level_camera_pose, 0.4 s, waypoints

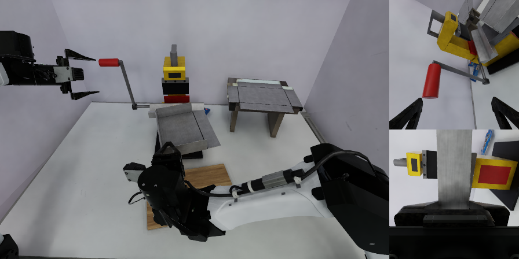R -63 394 358, -8 8 99, 9 99 -7, 40. L -316 281 570, 82 26 50, 1 88 -47, 94. Camera 589, 1 66 75, 100 -1 0
R484598339492508599509599493040 L421570392582526550501588453094

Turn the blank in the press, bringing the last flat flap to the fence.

R495585336445500583499600499036 L434584378589516543495596474095
